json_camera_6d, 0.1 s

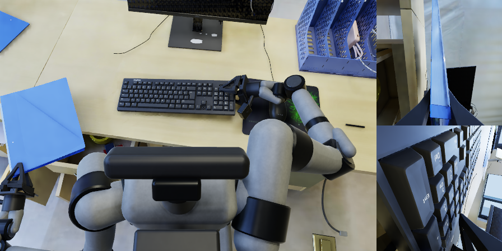R 136 -122 979, -85 2 52, -46 -51 -73, 50. L -532 131 842, -5 -92 38, 1 -38 -93, 14. Camera 859, 1 -46 -89
{"right": {"position": [0.136, -0.122, 0.979], "rotation": [-0.255, 0.859, -0.445, -0.458, -0.512, -0.727], "gripper": 0.050}, "left": {"position": [-0.532, 0.131, 0.842], "rotation": [-0.999, 0.045, -0.030, 0.011, -0.378, -0.926], "gripper": 0.014}}

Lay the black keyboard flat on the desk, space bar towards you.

{"right": {"position": [0.169, -0.111, 0.980], "rotation": [-0.253, 0.856, -0.450, -0.498, -0.515, -0.698], "gripper": 0.050}, "left": {"position": [-0.534, 0.141, 0.847], "rotation": [-0.998, 0.052, -0.036, 0.012, -0.417, -0.909], "gripper": 0.000}}
